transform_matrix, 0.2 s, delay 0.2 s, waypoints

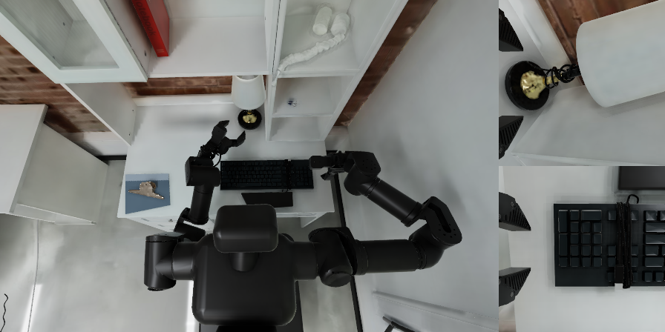R 377 -356 74, 15 7 -99, 99 -1 15, 48. L 572 38 136, 77 -42 -48, -56 -81 -18, 80. Camera 1 -21 1154, 35 0 -94, -3 -100 -1
right matrix: 0.004 0.989 0.150 0.377 0.998 -0.014 0.066 -0.356 0.068 0.149 -0.986 0.074; gripper: 0.048
left matrix: 0.308 -0.559 0.769 0.572 -0.409 -0.808 -0.424 0.038 0.859 -0.184 -0.478 0.136; gripper: 0.080

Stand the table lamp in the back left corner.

right matrix: -0.004 0.989 0.151 0.378 0.998 -0.007 0.068 -0.356 0.068 0.151 -0.986 0.074; gripper: 0.050
left matrix: 0.315 -0.492 0.812 0.604 -0.269 -0.866 -0.421 0.027 0.910 -0.086 -0.405 0.146; gripper: 0.090
